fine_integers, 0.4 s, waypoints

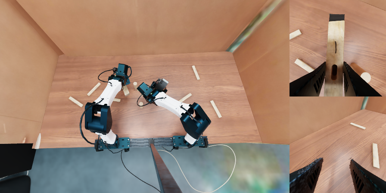R 370 -83 150, 68 -46 -57, -61 -79 -9, 58. L 430 196 123, 44 17 -88, 34 -94 -2, 35. Camera 28 25 917, 33 1 -94, -3 -100 -2
36997,-8303,15001,24376,-8980,13250,5768,43022,19592,12334,-29121,-5047,-7209,3463

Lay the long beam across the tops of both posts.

33157,-20043,13254,24512,-11897,9750,5698,35968,10395,15230,-29331,-4278,-7825,0
